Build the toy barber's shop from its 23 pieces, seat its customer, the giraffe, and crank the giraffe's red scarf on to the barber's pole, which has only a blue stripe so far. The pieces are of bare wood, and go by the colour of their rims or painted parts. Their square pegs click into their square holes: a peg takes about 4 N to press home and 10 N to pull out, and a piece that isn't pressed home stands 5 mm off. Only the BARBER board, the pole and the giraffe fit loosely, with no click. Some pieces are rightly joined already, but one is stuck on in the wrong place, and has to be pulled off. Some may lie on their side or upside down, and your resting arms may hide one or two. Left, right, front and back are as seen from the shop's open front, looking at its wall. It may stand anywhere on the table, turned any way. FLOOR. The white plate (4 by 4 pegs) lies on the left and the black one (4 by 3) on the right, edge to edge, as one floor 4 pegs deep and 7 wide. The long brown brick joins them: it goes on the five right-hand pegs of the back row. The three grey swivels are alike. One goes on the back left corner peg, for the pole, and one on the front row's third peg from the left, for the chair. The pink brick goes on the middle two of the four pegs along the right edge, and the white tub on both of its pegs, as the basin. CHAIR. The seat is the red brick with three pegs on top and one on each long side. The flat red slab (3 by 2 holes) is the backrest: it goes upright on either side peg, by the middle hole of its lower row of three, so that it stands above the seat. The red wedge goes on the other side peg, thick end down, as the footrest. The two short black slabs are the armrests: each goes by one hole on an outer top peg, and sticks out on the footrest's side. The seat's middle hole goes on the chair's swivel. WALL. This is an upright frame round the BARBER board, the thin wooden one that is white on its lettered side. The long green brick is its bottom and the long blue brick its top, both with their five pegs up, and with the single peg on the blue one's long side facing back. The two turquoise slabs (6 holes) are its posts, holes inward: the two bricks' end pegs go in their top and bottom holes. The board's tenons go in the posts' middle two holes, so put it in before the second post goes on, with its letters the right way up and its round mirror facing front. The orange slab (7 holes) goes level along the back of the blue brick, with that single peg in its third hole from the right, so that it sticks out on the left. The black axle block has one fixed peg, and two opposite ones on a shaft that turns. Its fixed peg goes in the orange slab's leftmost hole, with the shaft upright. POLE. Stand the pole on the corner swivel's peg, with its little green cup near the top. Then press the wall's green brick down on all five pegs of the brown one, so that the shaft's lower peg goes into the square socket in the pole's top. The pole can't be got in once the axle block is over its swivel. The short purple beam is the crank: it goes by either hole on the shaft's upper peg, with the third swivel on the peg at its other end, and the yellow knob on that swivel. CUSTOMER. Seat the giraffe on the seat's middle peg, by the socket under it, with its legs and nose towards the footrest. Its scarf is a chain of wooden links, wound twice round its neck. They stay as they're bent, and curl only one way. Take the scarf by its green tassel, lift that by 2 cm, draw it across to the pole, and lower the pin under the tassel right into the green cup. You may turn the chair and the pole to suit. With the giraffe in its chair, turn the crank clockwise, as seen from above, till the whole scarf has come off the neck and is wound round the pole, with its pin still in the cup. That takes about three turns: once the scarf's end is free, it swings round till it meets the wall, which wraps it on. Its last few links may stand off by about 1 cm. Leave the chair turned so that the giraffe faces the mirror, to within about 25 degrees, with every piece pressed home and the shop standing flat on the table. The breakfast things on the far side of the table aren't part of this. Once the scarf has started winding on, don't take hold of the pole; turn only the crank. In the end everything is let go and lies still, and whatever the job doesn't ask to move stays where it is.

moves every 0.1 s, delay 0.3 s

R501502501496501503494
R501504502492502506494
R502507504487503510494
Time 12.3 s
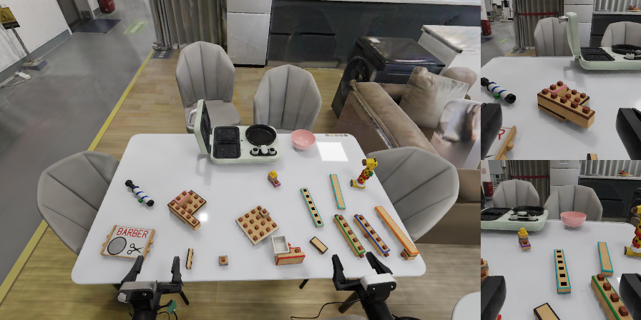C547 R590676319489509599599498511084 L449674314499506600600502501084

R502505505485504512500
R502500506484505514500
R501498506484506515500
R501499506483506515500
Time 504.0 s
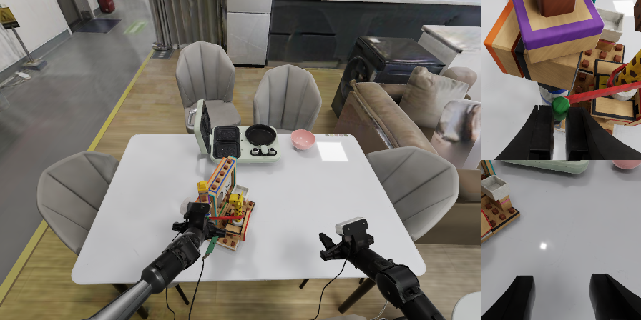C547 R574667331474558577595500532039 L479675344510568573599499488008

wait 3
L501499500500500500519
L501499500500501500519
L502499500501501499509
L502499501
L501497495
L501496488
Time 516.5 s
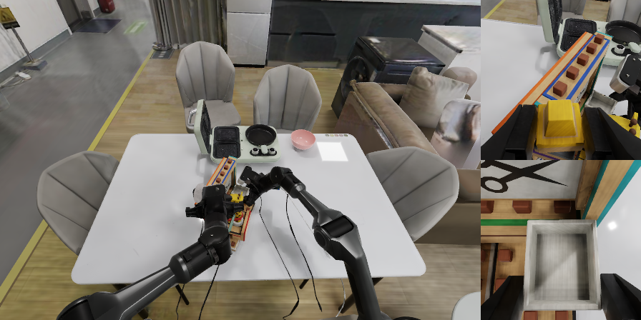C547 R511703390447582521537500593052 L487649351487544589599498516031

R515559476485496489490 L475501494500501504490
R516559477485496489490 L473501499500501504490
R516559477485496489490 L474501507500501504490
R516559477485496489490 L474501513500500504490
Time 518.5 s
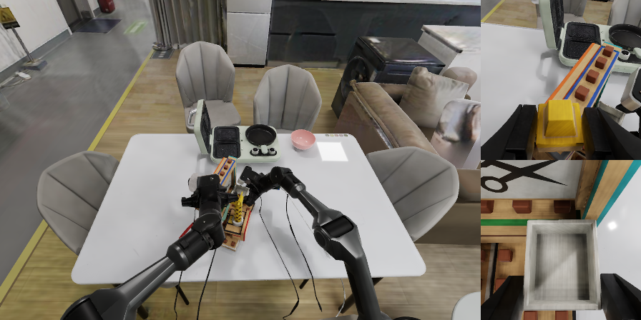C547 R511703390447582521537500593052 L485649359488544589599498515031

R515559477485496489490 L500501484
R515559476485496489490 L499501483
R516559476485496489490 L500501488
R516559477485496489490 L498501491
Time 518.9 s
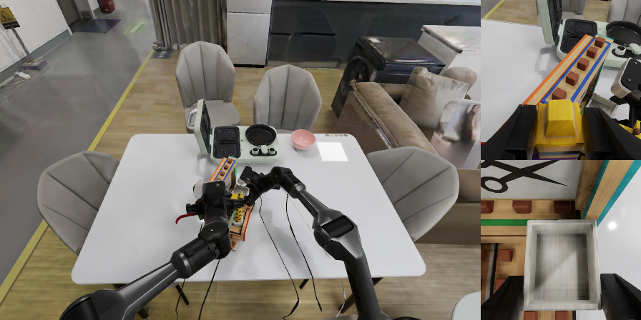C547 R511703390447582521537500593052 L487649354487545589599498515031

R516559477485496489490 L497501492
R516559477485496489490 L496501492
R516559477485496489490 L496501492
R515559476485496489490 L496501492501500503490
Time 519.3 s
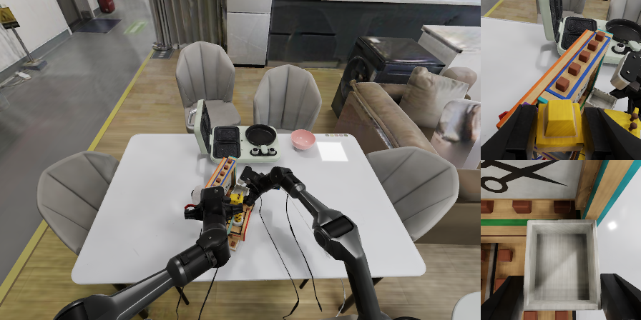C547 R511703390447582521537500593052 L486649350487545589599497515031

R515559476485496489490 L495501492501500503490
R516559477485496489490 L497501494501500503490
R516559477485496489490 L499501497501500503490
R516559477485496489490 L501501498501501503490
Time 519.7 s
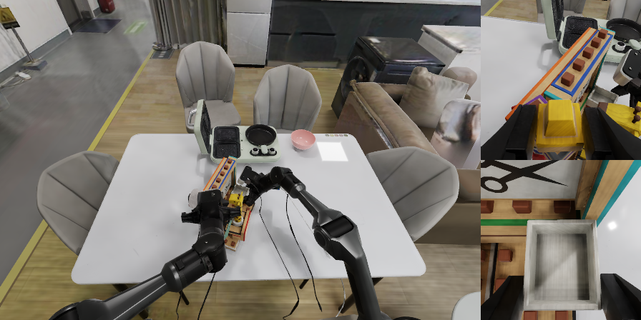C547 R511703390447582521537500593052 L485649348487545589599497515031

R516559476485496489490 L502501499501501503490
R516559477485496489490 L502501499501501503490
R516559477485496489490 L502501499501501503490
R516559476485496489490
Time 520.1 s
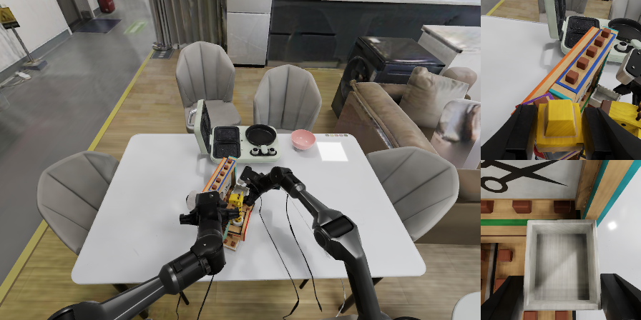C547 R511703390447582521537500593052 L484649347487545589599497516031

R515559476485496489490
R515559477485496489490
R516559477485496489490
R516559477485496489490
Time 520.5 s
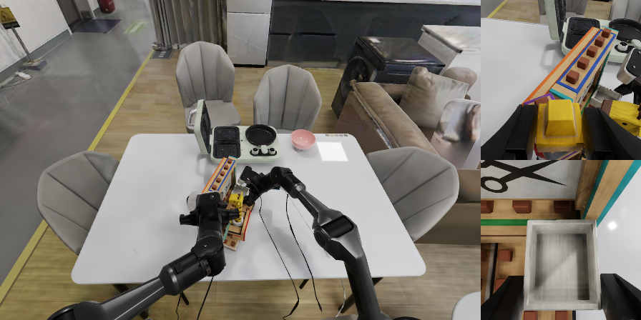C547 R511703390447582521537500593052 L484649347486544589599499516031

R516559477485496489490 L493500496
R516559477485496489490 L484501492
R516559476485496489490 L477501494
R515559476485496489490 L473501499
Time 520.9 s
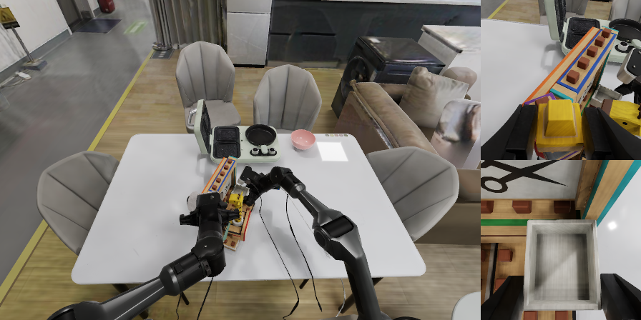C547 R511703390447582521537500593052 L483650347486543589599499516031

R515559477485496489490 L472501506
R516559477485496489490 L471500512
R516559477485496489490 L474500519
R516559477485496489490 L478501523
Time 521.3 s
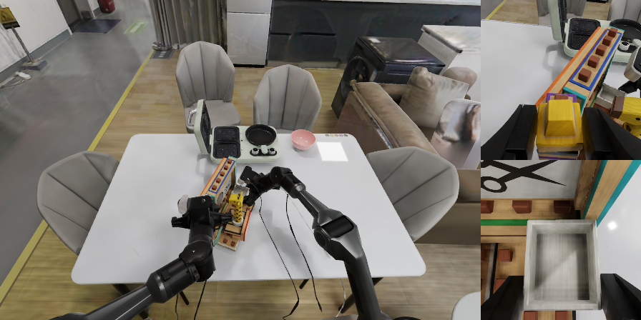C547 R511703390447582521537500593052 L478650345489543590599498513031

R515559476485496489490 L486500527
R516559476485496489490 L493500530
R516559477485496489490 L501500530
R516559477485496489490 L509499529
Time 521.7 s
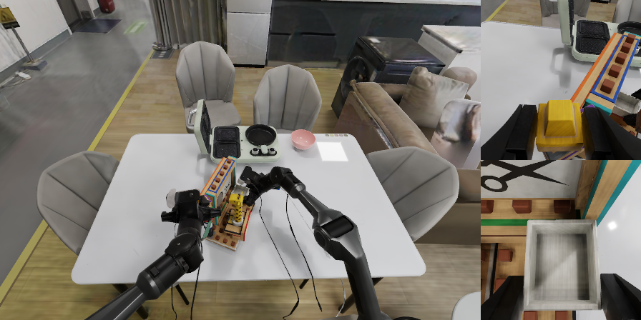C547 R511703390447582521537500593052 L471649351488543590599499514031

R516559477485496489490 L516499525
R516559477485496489490 L520499521
R516559476485496489490 L524500513
R515559476485496489490 L525500507
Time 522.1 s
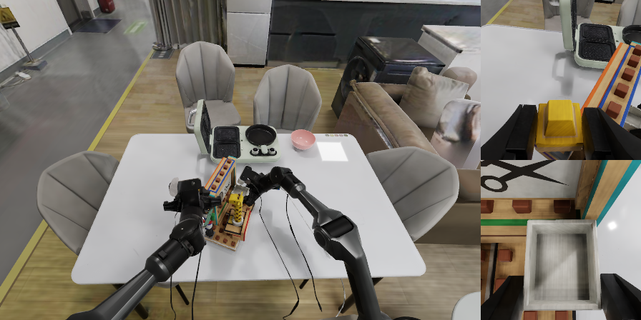C547 R511703390447582521537500593052 L472649358486543589599499516031

R515559477485496489490 L523500499
R516559477485496489490 L522500493
R516559477485496489490 L518500486
R516559477485496489490 L514500481
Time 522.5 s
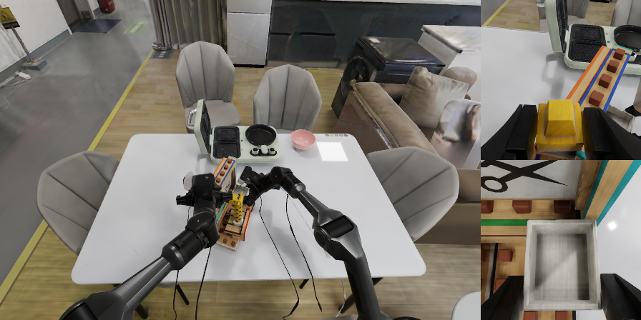C547 R511703390447582521537500593052 L480649361487543589599500515031

R516559477485496489490 L507501478
R516559476485496489490 L501501476
R515559476485496489490 L494501475
R515559476485496489490 L488501476
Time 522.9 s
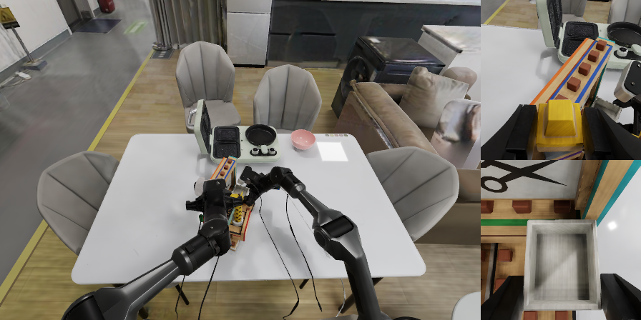C547 R511703390447582521537500593052 L486649356486543589599501515031

R516559477485496489490 L481501480
R516559477485496489490 L477501484
R516559477485496489490 L475501491
R516559477485496489490 L473501496
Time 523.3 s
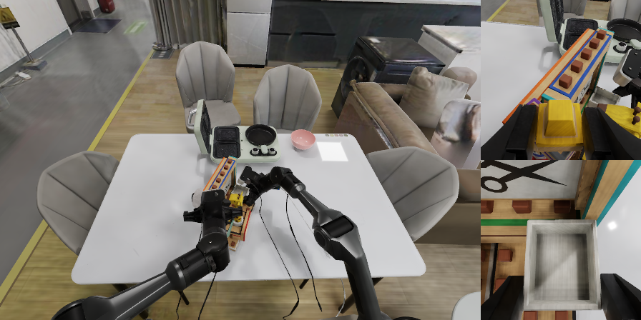C547 R511703390447582521537500593052 L484650347487543589599501515031

R516559477485496489490 L473501504
R516559477485496489490 L471501510
R515559476485496489490 L473500517
R515559476485496489490 L476501522
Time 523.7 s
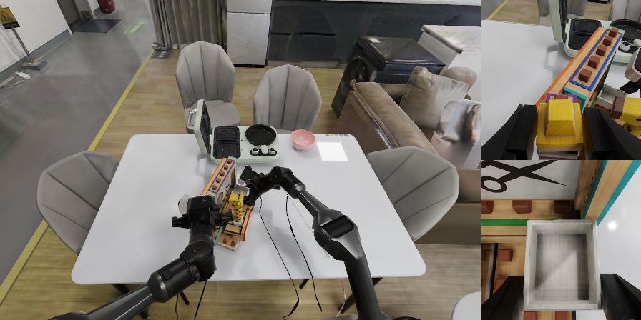C547 R511703390447582521537500593052 L478650345489543590599498513031

R516559477485496489490 L485500526
R516559477485496489490 L491500529
R516559477485496489490 L500500528
R516559477485496489490 L505500525
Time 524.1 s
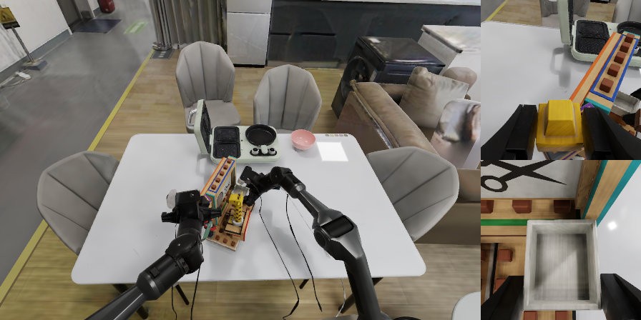C547 R511703390447582521537500593052 L472650349488543590599498514031

R516559476485496489490 L507500520
R515559476485496489490 L508500516
R515559476485496489490 L509500512
R516559477485496489490 L509500510
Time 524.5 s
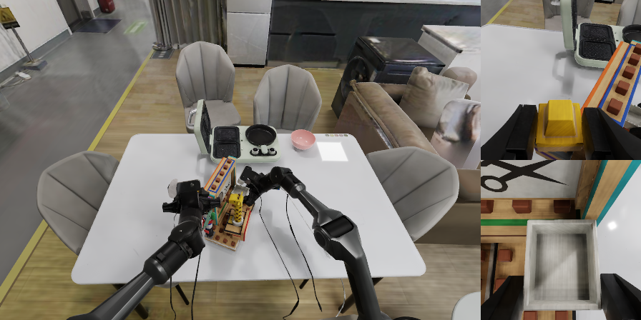C547 R511703390447582521537500593052 L471649357486543589599499516031

R516559477485496489490 L509500509
R516559477485496489490 L506500507
R516559477485496489490 L506500505
R516559477485496489490 L507500504
